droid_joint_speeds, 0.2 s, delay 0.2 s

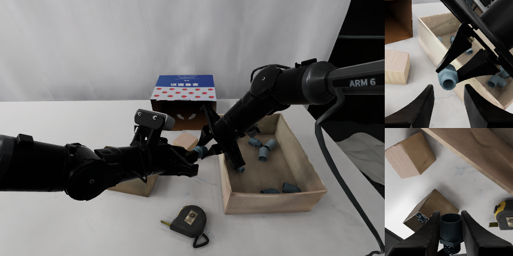R joints 20 100 -64 41 45 54, 312 -51 129, 14 53 -84, -80 -44 -41, 23. L joints -43 86 -37 -11 -17 -8, 274 -9 156, 60 -62 -50, -59 -77 25, 34. Camera -33 -29 482, 77 1 -63, 1 -100 -1

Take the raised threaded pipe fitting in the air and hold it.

[0.00, 0.01, 0.00, -0.01, -0.01, 0.01, 1.00, 0.01, 0.03, -0.01, 0.03, -0.03, -0.04, 0.66]
